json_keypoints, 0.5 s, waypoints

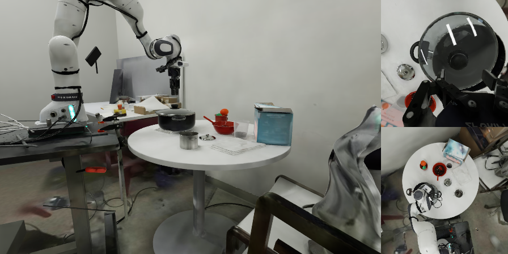R 563 70 225, 0 -1 -100, 4 100 -1, 72. Camera 143 -1186 325, 38 90 -22, 92 -39 0
{"arm": {"points": [563.7, 71.4, 345.0, 561.4, 24.3, 225.5, 565.1, 115.9, 224.5]}}

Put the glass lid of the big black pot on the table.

{"arm": {"points": [559.8, 69.4, 274.0, 558.1, 22.2, 154.4, 561.7, 114.3, 153.6]}}
